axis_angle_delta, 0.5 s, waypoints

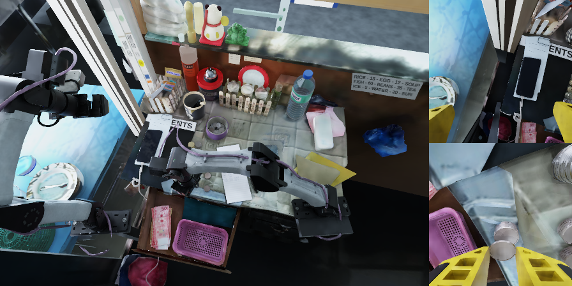R 104 75 34, -1 -1 -100, 81 -58 0, 24. L 272 351 328, 49 2 -87, 3 -100 0, 94. Camera -164 -21 870, 48 -1 -88, -6 -100 -2

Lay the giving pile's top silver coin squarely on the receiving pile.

right position: 0.3 0.2 -0.8; rotation: -0.46 -0.87 -0.15 0.2; gripper: 2.1
left position: 0.0 0.0 0.0
